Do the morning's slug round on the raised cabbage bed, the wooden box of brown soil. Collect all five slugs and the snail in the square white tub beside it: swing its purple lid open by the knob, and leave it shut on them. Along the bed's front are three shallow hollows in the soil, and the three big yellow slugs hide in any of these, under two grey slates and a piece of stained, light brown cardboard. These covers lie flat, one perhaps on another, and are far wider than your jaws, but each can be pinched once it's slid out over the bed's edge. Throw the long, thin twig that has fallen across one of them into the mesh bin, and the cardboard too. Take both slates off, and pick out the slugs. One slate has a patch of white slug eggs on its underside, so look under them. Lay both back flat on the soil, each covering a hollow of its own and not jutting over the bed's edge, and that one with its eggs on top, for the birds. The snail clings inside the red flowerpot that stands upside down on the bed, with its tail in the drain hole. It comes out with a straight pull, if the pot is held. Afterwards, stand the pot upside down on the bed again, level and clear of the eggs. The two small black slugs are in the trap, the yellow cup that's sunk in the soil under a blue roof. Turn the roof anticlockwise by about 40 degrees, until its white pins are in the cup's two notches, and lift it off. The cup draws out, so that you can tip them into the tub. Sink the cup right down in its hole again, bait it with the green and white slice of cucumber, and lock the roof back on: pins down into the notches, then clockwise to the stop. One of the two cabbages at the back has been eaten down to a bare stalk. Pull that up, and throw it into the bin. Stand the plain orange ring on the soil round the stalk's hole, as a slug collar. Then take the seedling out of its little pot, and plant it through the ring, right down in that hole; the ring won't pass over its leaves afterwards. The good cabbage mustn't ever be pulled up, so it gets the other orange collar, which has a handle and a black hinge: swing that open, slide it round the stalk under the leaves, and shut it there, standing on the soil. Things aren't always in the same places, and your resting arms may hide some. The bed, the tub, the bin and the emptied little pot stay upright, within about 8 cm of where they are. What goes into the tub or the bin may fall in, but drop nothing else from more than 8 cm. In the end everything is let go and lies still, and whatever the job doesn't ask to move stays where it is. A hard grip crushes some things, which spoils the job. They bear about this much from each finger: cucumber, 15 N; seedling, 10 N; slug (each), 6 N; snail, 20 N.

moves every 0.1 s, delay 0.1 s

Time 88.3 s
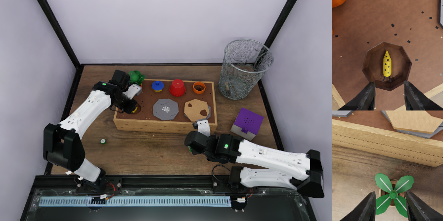C557 R539696340486578561598502520031 L465697383521593531583500444030

R513500484504509498500
R514499493505509498500
R513501498505508498500
R511502501505507498500
R510504501505506498500
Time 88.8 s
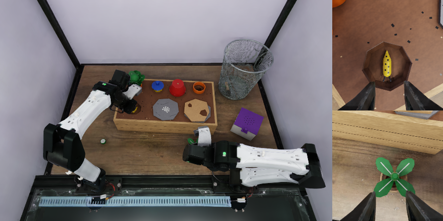C557 R540697334488578561599503516031 L465697383521593531583500444030

R509505500505505497500
R508505500505505497500
R507504501505504498500
R507502502506504498500
R507499504506504499500
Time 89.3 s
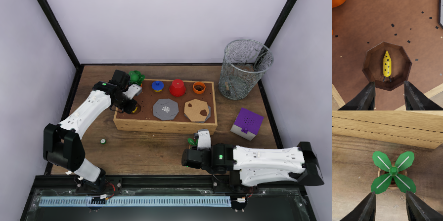C557 R541701332491579561599501513031 L465697383521593531583500444030

R505496504506503499500
R505495505506503499500
R505495505506503499500
R505495505505502499500
R505496504505502499500
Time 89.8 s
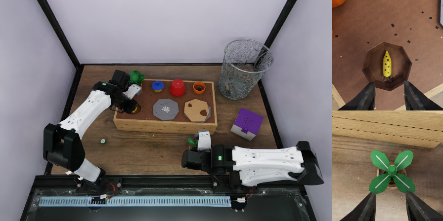C557 R541701332492578562599501512031 L465697383521593531583500444030

R505497503503501499500
R504498502
R504499501
R503500500
R502500500
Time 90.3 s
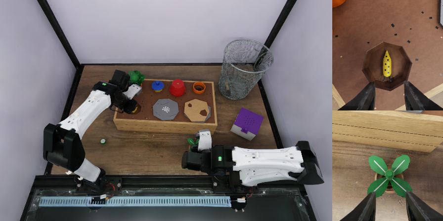C557 R542700333493575565599500511031 L465697383521593531583500444030

hold
hold
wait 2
R497509507500501499500
R495518515
R494524520
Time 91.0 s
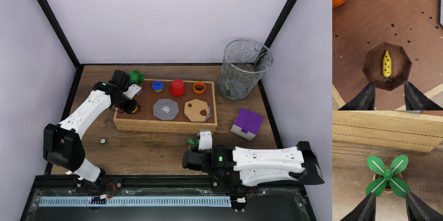C557 R542701334494575565600500510031 L465697383521593531583500444030

R490524521
R485518515500497503500
R483513511499496504500
R483506506499496504500
R486504502498496504500
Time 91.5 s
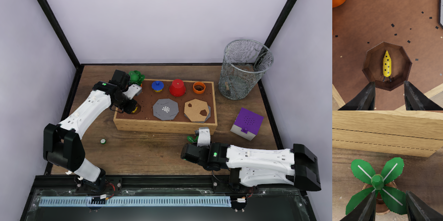C557 R543709341498575567600497506031 L465697383521593531583500444030

R488502500498497503500
R491502499498497503500
R492502499498497502500
R492502499498498502500
R494502499498498502482
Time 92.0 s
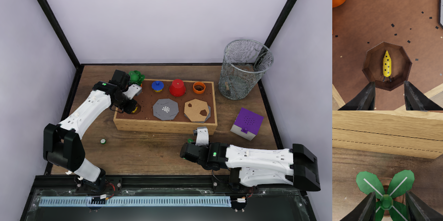C557 R542709341496575566600498509031 L465697383521593531583500444030

R496502499499499501482
R497501500499499501488
hold
hold
hold
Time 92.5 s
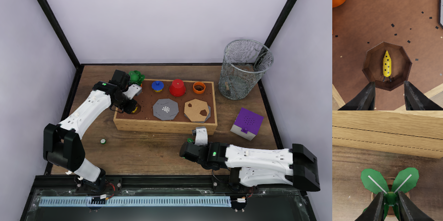C557 R540709341494575565599500510013 L465697383521593531583500444030

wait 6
R501492499
R501484499
R501476499
R501468500
R500462501
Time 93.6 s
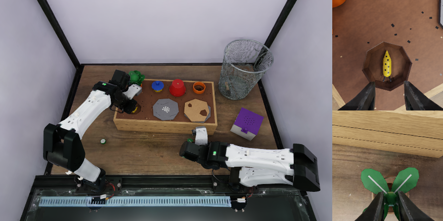C557 R540708341494577564599499511013 L465697383521593531583500444030

R502461501
R504457501
R506452501
R508452511502500499500
R510455520503500498500
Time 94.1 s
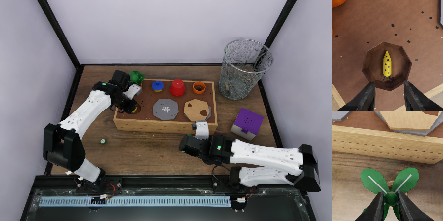C557 R538694341492576564599502511013 L465697383521593531583500444030

R512461530503498497500
R510463533504496497500
R506463535504493498500
R501463537505492500500
R498461538505491501500
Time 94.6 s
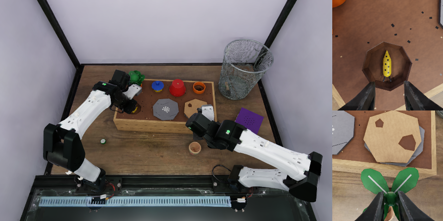C557 R544683353495576565600499508013 L465697383521593531583500444030

R495461539506491501500
R494460540506491501500
R494460540507491502500
R496459541507491502500
R496458540507491503500
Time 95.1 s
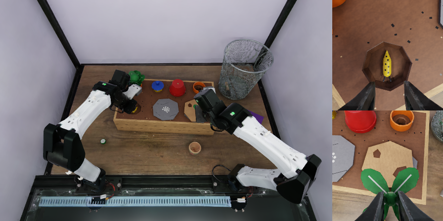C557 R545674368493575566599499512013 L465697383521593531583500444030

R496460541507491503500
R496464542508491503500
R497475544508492502500
R497483546508492502500
R497488548509492503500
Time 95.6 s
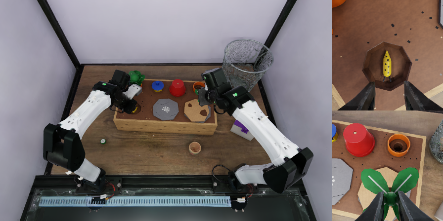C557 R548668383489574566599499517013 L465697383521593531583500444030

R497488549510492503500
R497486550511493504500
R497483551512493504500
R494479539511494504500
R495478536511494504500
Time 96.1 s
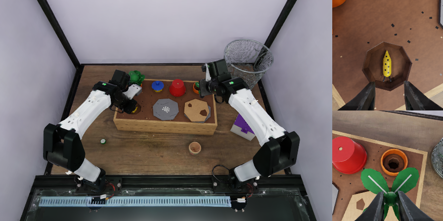C557 R550674399486574566598499521013 L465697383521593531583500444030

R495477533511494503500
R496477534511495503500
R496479528510496503500
R496483522509497503500
R495484517509497503500
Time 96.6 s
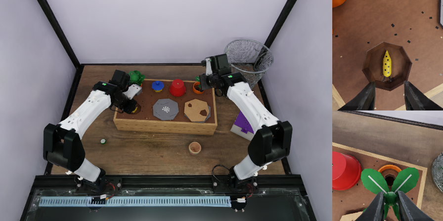C557 R551675408483572567597500525013 L465697383521593531583500444030

R495484516509497503500
R496488515508498502500
R497492513507498502500
R497495512506498502500
R497496511506498502500
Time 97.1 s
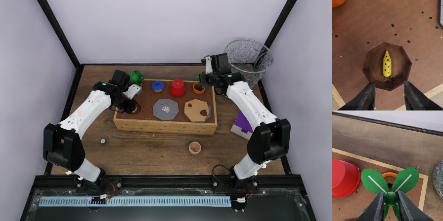C557 R550676412481570569596500527013 L465697383521593531583500444030

R498496511506499501500
R497493509506499501500
R497490508505499501500
R497488507505499501500
R497488507505499501500
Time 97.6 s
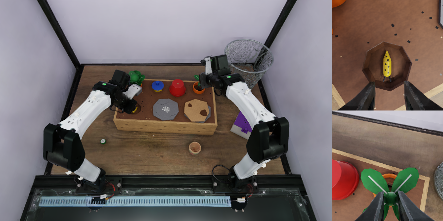C557 R551678413481569569596500527013 L465697383521593531583500444030

R497488506505499501500
R497487506505499502500
R497487506505499502500
R498489505504499501500
R499491503503500501500
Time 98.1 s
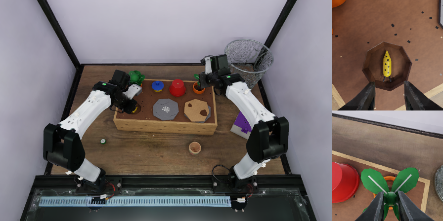C557 R550677414480568571596500528013 L465697383521593531583500444030

R500492502
R500493501
R500494501
R500496500
R500498500
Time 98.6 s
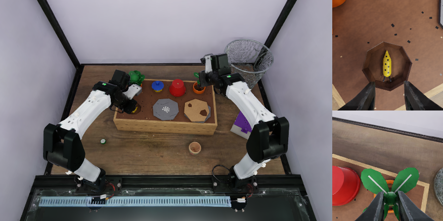C557 R550675415479566572596500528013 L465697383521593531583500444030

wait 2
R501504500
R502510502498500499500
R501515503496500499500
R500521503495500499500
R499525503494500498500
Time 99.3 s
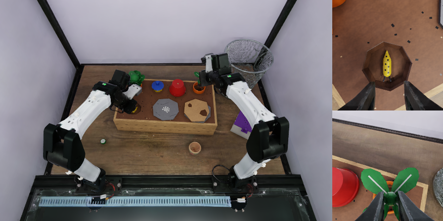C557 R550676415480566572596500527013 L465697383521593531583500444030

R499526503494500498500
R499526503494500498500
R499527502493500498500
R499528502493500498500
R499528502493500498500
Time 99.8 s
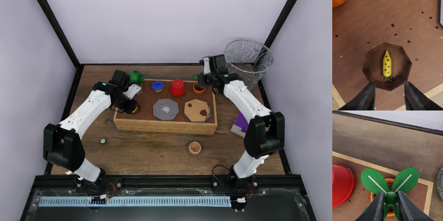C557 R550682417481571568596500527013 L465697383521593531583500444030

R499528502493500498500
R499527501493500498500
R500522501495500498500
R500515500496500498500
R500510499
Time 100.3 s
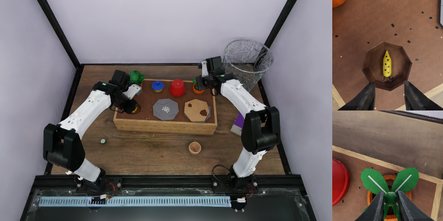C557 R549690417481575564596500528013 L465697383521593531583500444030

R501507499
R501508499498500499517
R501508499498500499517
R500508499498500499512
R500507499
